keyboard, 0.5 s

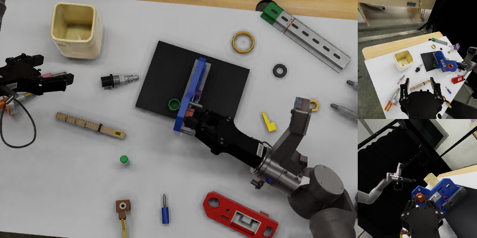R 27 960 202, -85 -18 49, 23 71 67, 28. L -218 916 277, 60 70 40, 77 -35 -54, 70. Camera 1087, 0 98 20, 100 0 0

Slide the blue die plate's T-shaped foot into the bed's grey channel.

R> d5 f1 w14 x28
